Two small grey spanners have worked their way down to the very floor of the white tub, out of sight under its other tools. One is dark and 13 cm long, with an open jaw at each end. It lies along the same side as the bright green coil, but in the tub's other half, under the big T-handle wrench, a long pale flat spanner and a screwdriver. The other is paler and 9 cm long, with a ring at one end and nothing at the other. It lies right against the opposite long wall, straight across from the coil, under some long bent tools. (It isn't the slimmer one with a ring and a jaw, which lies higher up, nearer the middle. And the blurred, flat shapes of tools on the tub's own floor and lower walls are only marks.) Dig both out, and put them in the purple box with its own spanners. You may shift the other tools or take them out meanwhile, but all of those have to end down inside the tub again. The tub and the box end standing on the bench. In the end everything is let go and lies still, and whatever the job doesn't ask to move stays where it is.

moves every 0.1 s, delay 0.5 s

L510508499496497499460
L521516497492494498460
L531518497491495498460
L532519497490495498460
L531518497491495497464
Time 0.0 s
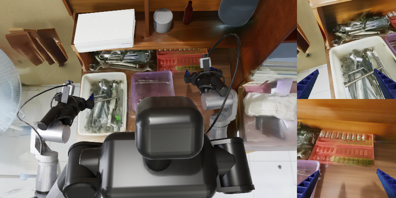C572 R555755372487559580599500516104e567748266 L421753345517558580597503477096e408730229

L531518497491494497480
L531520497490494498494
L532519497490495498500
L529519497491495497500
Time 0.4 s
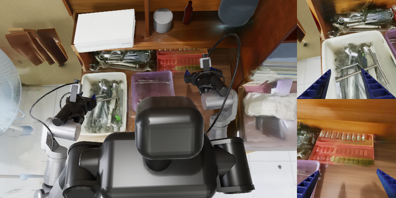C572 R555755372487559580599500516104e567748266 L429760343511567573599498486041e411735234

L525517498492495497500
L521515497493496498500
L518511498494497499500
L513508498495497499500e499500515
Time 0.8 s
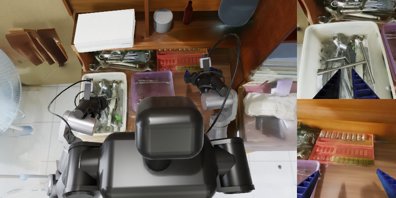C572 R555755372487559580599500516104e567748266 L441768342507577564600494497022e417742245

L510507499497498499500e494498512
L508507499497499500500
L507506499497499500500
L506504499
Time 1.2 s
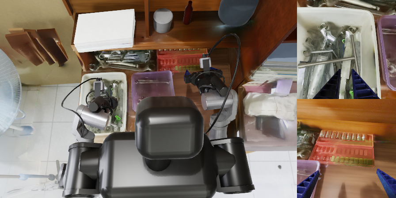C572 R555755372487559580599500516104e567748266 L449774341505583556599491505022e423745252

L505504499498499500500e495498507
L505503499e494497509
L504503500498499500500
L505504499
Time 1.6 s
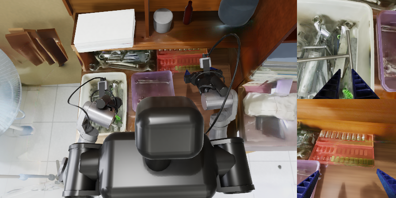C572 R555755372487559580599500516104e567748266 L453777341505585552599490508022e423745257

L504503500
L502501499e495498504
Le495498504
hold
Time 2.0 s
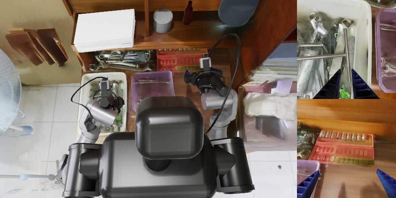C572 R555755372487559580599500516104e567748266 L454778341504586550599490510022e422745259

hold
hold
hold
hold
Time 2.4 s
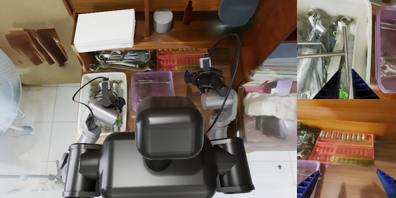C572 R555755372487559580599500516104e567748266 L455779341504587550599490511022e422745260

L502509503499501498500
L503517504498501497500
L498514501
L499512501499500499500
L500513503e493497498
L499511501e493497500
L499509501
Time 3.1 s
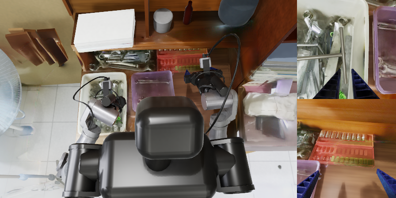C572 R555755372487559580599500516104e567748266 L456782342507587549599487509022e421745259

L499509502
L498509501
L499506499
L499505499
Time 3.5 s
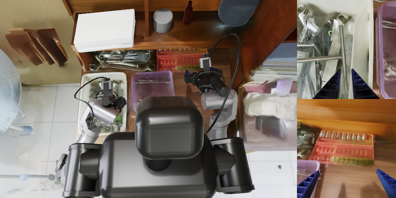C572 R555755372487559580599500516104e567748266 L457786343508587549599486509022e420744258

L499506500
L499507501
L499506500
L499506500
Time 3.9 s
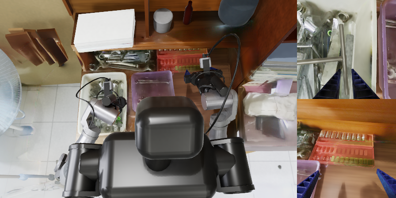C572 R555755372487559580599500516104e567748266 L457789344508587549599486509022e420744258

L499504500
L499502499
L499501499499501500478
L499501499499501500478
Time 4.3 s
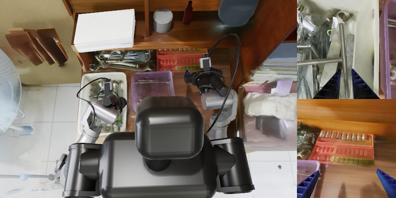C572 R555755372487559580599500516104e567748266 L457790344508587549599486509022e420744258

L498501500500499500490
L498501500500499500490
L500501500500500500490
hold
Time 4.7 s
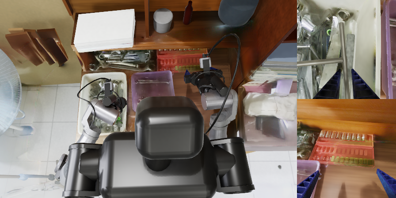C572 R555755372487559580599500516104e567748266 L457791344509587548599486508010e420744258

hold
hold
hold
L499491495
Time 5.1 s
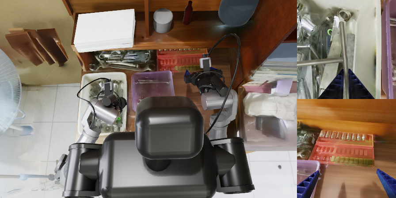C572 R555755372487559580599500516104e567748266 L457791344508587548599486509010e420744258

L499481490
L498482481501509500490
L498491472501517499490
L495497469500516500490
L496498474501513500490
L497498479501510500490
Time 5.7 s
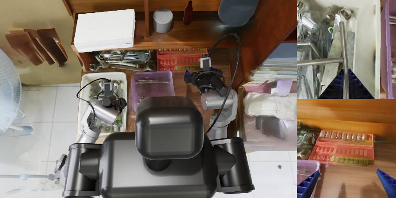C572 R555755372487559580599500516104e567748266 L456788342508588548599486508010e418743256

L498498488500505500490
L499500492501504500490
L499502491501505500490
L499504490500505500490
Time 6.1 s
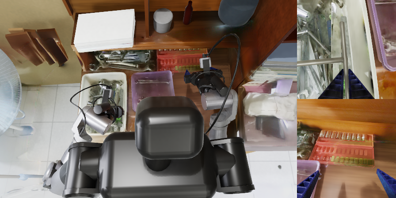C572 R555755372487559580599500516104e567748266 L456787330520587545598486485010e411739248

L499501494501503500490
L499502497
L500503499
L500504500
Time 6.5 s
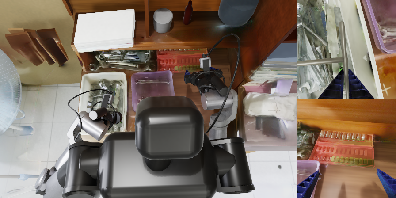C572 R555755372487559580599500516104e567748266 L456788324523588543596486477010e407735243

L501504499
L501504499
L501504499
L500502500500500500514
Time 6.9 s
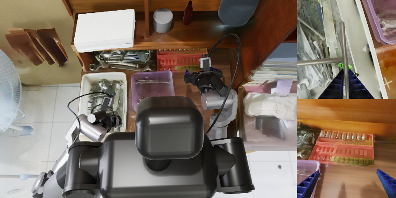C572 R555755372487559580599500516104e567748266 L455789323524587542596486475010e406733240

L500500500500500500511
L501499500500500500508
hold
hold
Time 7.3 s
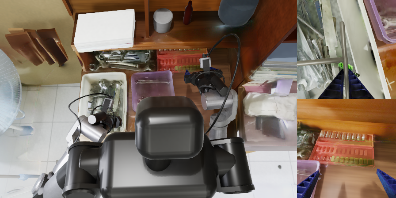C572 R555755372487559580599500516104e567748266 L456791322524587543596486475010e406733239

hold
hold
hold
hold
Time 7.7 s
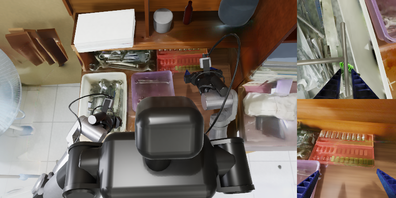C572 R555755372487559580599500516104e567748266 L456791322524587542596486475020e406733239

hold
L500489501
L500477502
L501475517501497500479
L503480529501493500479
L503487525501494500492
L503493527501493500500
L503498532500490500500
L505498534500491500500
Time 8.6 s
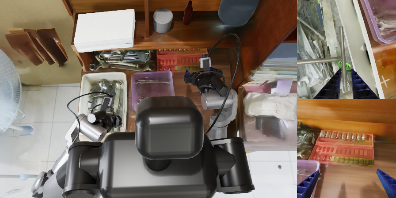C572 R555755372487559580599500516104e567748266 L456785324523588542596486477008e407735243

L505502530500493500500
L504504526500494499500
L503506520499495499500e503499519
L502504517500496500500e500497516
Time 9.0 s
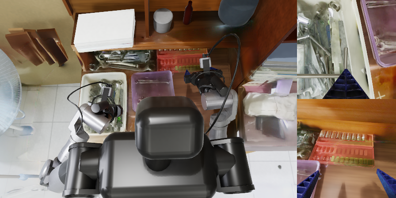C572 R555755372487559580599500516104e567748266 L457781336518587546598486489000e411739255

L501503513500497500500
L501505509
L501506507
L500506506
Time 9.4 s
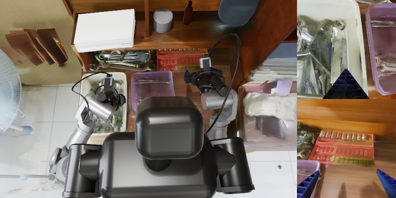C572 R555755372487559580599500516104e567748266 L458782347514587547599485499000e415741265

L500505505500500499500
L500505504
L500504503
L500504504
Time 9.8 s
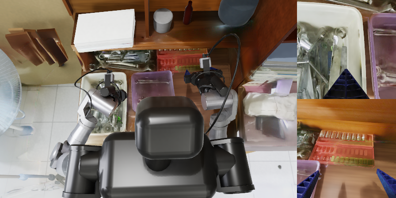C572 R555755372487559580599500516104e567748266 L459784351513587547599485501000e416741269

L501504505500499499500
L500503503
L500501501e496498501
Le495497501
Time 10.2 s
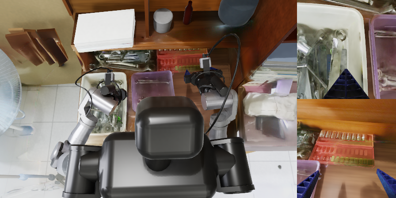C572 R555755372487559580599500516104e567748266 L459785353514587547599484501000e416741270

hold
hold
hold
L500510500
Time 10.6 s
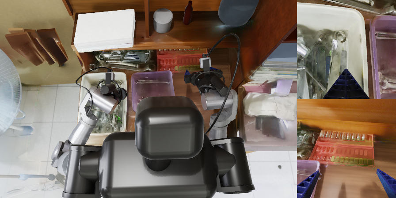C572 R555755372487559580599500516104e567748266 L459786354514587548598483503000e417741270

L500520500
L500523498
L500519499
L498514499500500501500
L496512499500500502500
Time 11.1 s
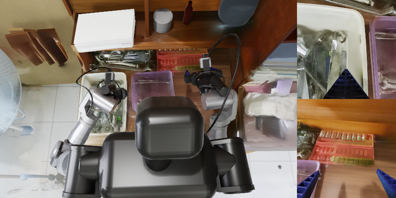C572 R555755372487559580599500516104e567748266 L459787355514586548598483502000e416741270

L492507499500499504500
L487503499499497505500
L486501498499497505500
L485500499499497506500
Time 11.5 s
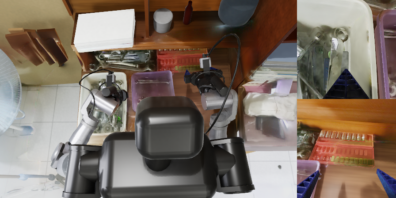C572 R555755372487559580599500516104e567748266 L459795355514587548599483502000e417742268

L492503499499497505500
L498506500499498504500
L500506499
L498504498
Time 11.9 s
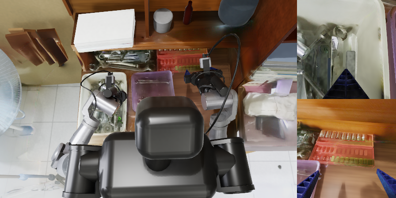C572 R555755372487559580599500516104e567748266 L456796355508587548599488505000e417742268

L491502498499498501500
L485502498499497502500
L480502499499497503500
L480502499499497503500
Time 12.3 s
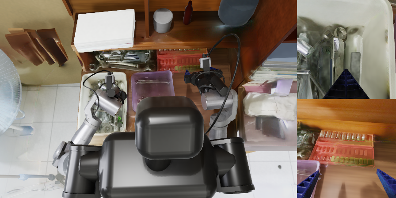C572 R555755372487559580599500516104e567748266 L455797355503588548600493507000e418742269

L479502498499497503500
L480502497499497502500
L485503497499497502500
L490504497
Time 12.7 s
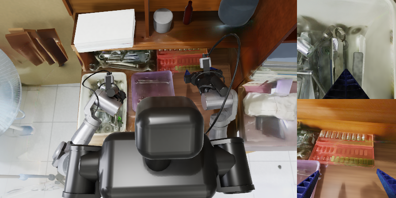C572 R555755372487559580599500516104e567748266 L452797355501588548599494509000e417742269

L498504498499499502520
L503504499499500502520
L504504500498500502514
L499504499
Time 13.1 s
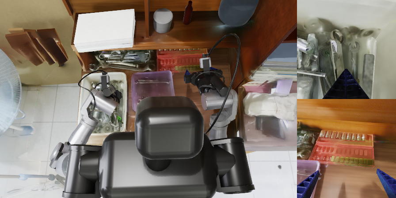C572 R555755372487559580599500516104e567748266 L447796355499588548599495511000e416741269

L500503499
L502502499
L504502499
L504501500
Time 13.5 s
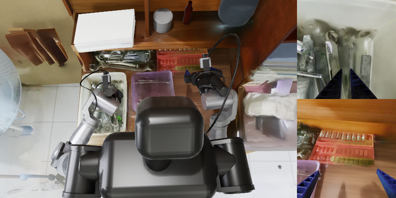C572 R555755372487559580599500516104e567748266 L449796356499588548599496511018e417742269

L505501501
L504501501
L503501500
hold
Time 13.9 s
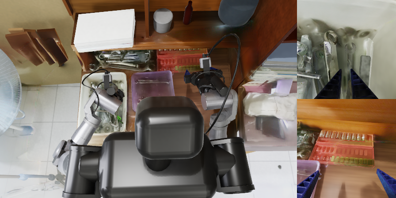C572 R555755372487559580599500516104e567748266 L451797356497588547599497511018e419742271

hold
hold
hold
L501503500500501500500
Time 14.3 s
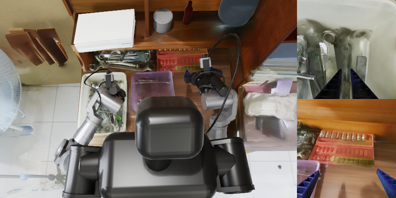C572 R555755372487559580599500516104e567748266 L452797357497588547599497511018e420742272

L501505500
L500506500500502500500
L500506500
L499506499
L498506498
L498506497
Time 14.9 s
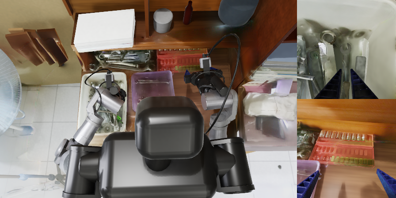C572 R555755372487559580599500516104e567748266 L453798357498588547599497510018e420742272

L498507497
L498507496
L498506496
L497505496499500500481
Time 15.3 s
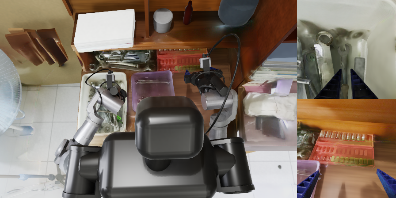C572 R555755372487559580599500516104e567748266 L453799358499588548600496509018e420742272

L497505496499500500481
L498503497499500500488
L498503497499500501488
L498503497499500501488
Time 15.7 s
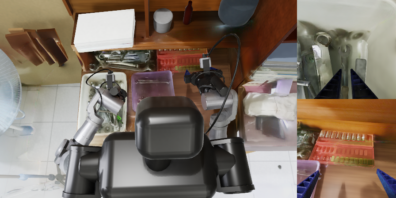C572 R555755372487559580599500516104e567748266 L453799358499588548600496509018e420742272

L498503497
L498503497
L498503497
L498503497
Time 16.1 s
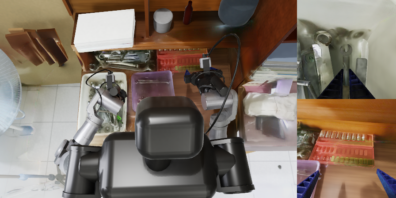C572 R555755372487559580599500516104e567748266 L453800358499588548600496509012e420743270

L498503497
L498503497
L498503497
L498503497
L498503497
L498503497
L498503497
L498503497
L498503497
L498498501502500501490
L498494505506500501490
L498490508511500501490
L499487509515501500490
L501487507517503500490
L501486505517503501490
L502484505513503500490
L501481506509503500490
L500474506502504500490
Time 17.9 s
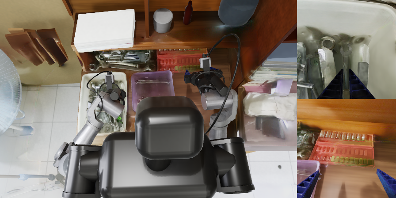C572 R555755372487559580599500516104e567748266 L452797360497580560600497508012e419743266

L500469505495505500490
L500465506492504500490
L500468502489503500490
L500480502494502500490
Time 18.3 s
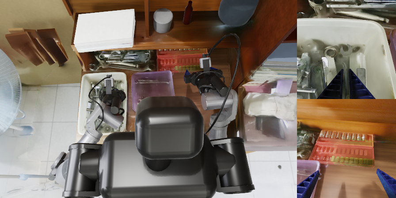C572 R555755372487559580599500516104e567748266 L452791362499567574600498504012e416742260

L500489506e503501505
L501498501e504503499
hold
L499498501
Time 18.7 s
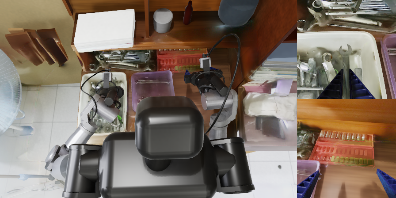C572 R555755372487559580599500516104e567748266 L452781361503578562600497498012e412740266

L500498501
L500498501
hold
hold
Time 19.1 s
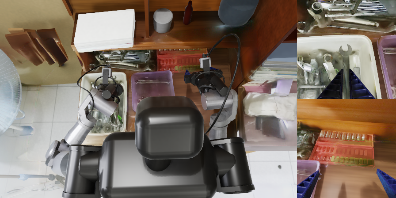C572 R555755372487559580599500516104e567748266 L452779362504578562600497498012e412739270

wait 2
L508496498496506501490
L516493496491512501490
L518490498491513502490
L519491498491513502490
L520494498493515502490
L518496500496516502490
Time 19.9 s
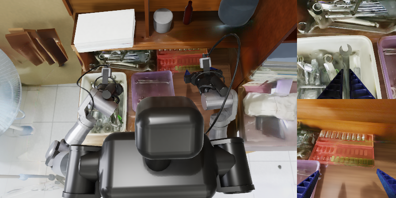C572 R555755372487559580599500516104e567748266 L453779362506580560600497494012e412738273

L519500500498517501490
L520500501500518500490e496490513
L521501500500518501490e498490514
L521502501500517501490
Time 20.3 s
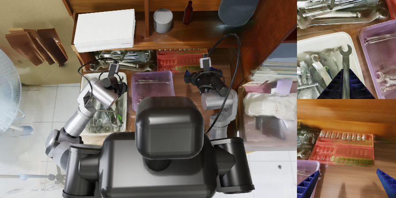C572 R555755372487559580599500516104e567748266 L462775361516587547596497474012e412734283

L523502501499517500490
L523502501499518500490
L524501502500518501490
L523502501500517501490
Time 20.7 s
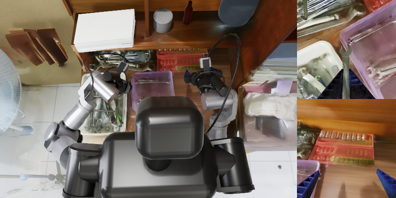C572 R555755372487559580599500516104e567748266 L471775361527587541586497449012e412731289

L523502501499518500490
L522502501499518500490
L521503501500517500490
L520505500499517500490
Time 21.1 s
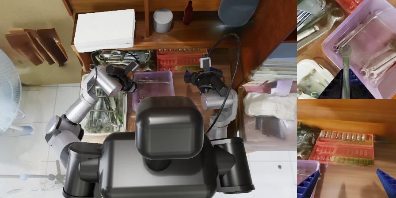C572 R555755372487559580599500516104e567748266 L480775362536588532570498428012e415728295

L517507500499517501490
L515507501500517501490
L517514501499511500490
L519520502499504500490
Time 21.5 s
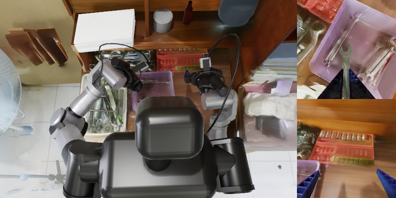C572 R555755372487559580599500516104e567748266 L490776362543588521548498412012e420726301

L514527500
L508528499
L504527498
L504521498
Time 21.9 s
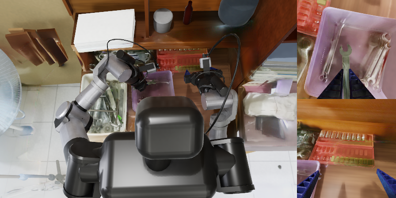C572 R555755372487559580599500516104e567748266 L497779363546588511527497404012e425725306

L502517499
L501514499
L501512499
L501509499
